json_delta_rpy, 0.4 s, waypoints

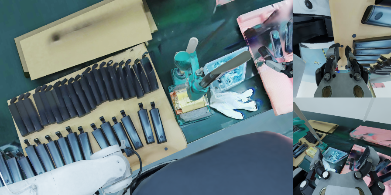R 361 -442 230, 89 37 -25, 38 -92 -1, 120. L 225 104 24, 1 -1 -100, 100 4 1, 15. Camera 191 29 1056, 20 -8 -98, -38 -92 0

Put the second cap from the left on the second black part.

{"left": {"position": {"x": -2.2, "y": 2.4, "z": -8.9}, "rotation": {"roll": 0.1, "pitch": 0.2, "yaw": -0.1}, "grip": 0.14}}
